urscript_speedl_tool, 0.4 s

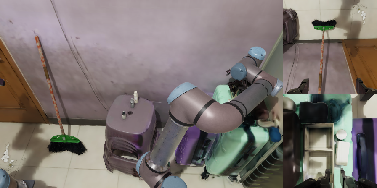R 550 984 825, 0 100 1, -100 -1 6, 21. L -691 764 705, 4 85 52, -100 0 7, 88. Camera 1717, 0 77 64, 100 0 0

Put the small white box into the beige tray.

speedl(in_tool([0.000, 0.002, 0.026, 0.00, 0.00, 0.00]), a=5) # right
rq_move(194) # right
speedl(in_tool([0.000, 0.000, 0.000, 0.00, 0.00, 0.00]), a=5) # left
rq_move(0) # left
